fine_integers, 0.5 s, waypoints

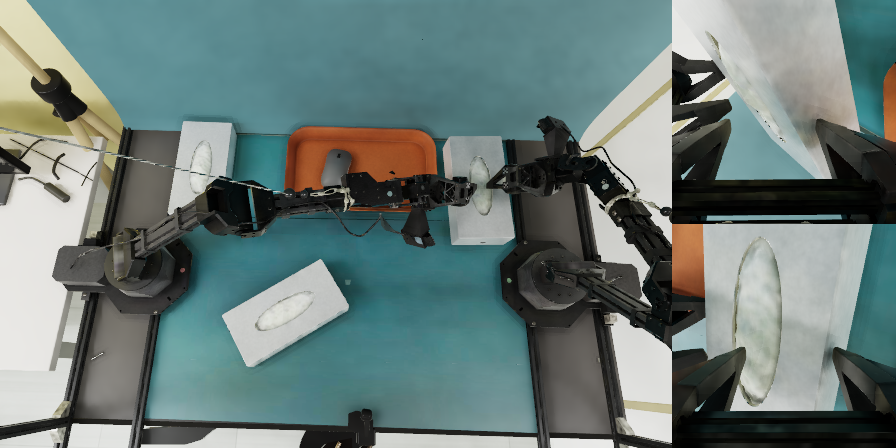R 199 -346 123, 20 53 -82, 17 -84 -51, 65. L 190 -251 123, 30 -79 -53, 37 61 -70, 65. Camera -214 18 1021, 33 1 -95, 3 -100 0
19867,-34595,12266,-25636,-1511,-3264,6460,18962,-25137,12260,2770,23971,-11877,6460

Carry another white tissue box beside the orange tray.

19412,-34882,10531,-25436,-1097,-2578,6460,17376,-27558,13440,3288,23487,-12968,6424
